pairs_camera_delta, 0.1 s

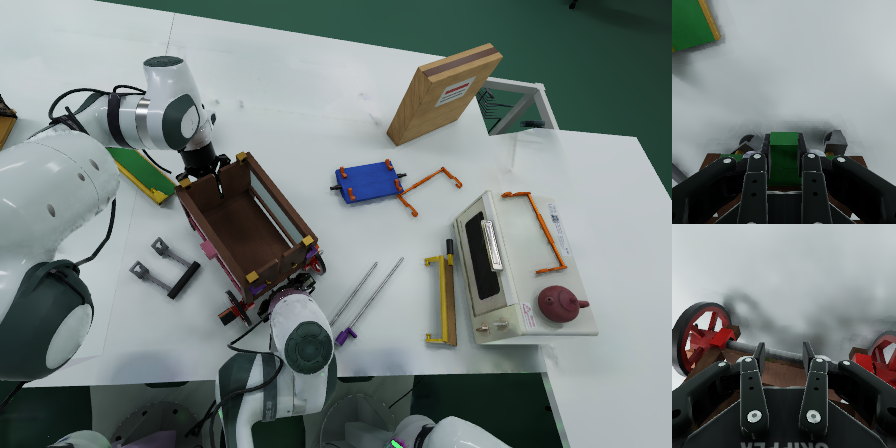R -126 151 809, -26 -7 96, -79 59 -16, 43. L -323 -84 890, -2 63 78, 76 -50 42, 25. Camera 868, 19 -42 -89

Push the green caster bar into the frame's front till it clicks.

R: position x=+0 y=-1 z=-2 rotation rx=+0.4 ry=+0.0 rz=+0.0 grip=+1 | L: position x=-1 y=+0 z=-1 rotation rx=-0.5 ry=+0.1 rz=-0.1 grip=-25
